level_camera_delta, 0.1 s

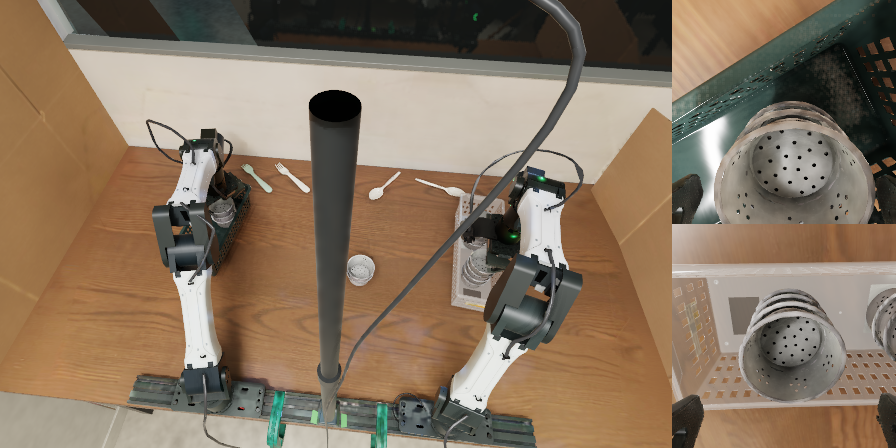R 395 772 440, 1 100 2, 22 -2 97, 92. L -322 840 635, -14 98 13, 71 1 71, 91. Camera 930, 1 83 56, 100 -2 0

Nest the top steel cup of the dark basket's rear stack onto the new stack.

R500500500500500500501 L501500501500500500495
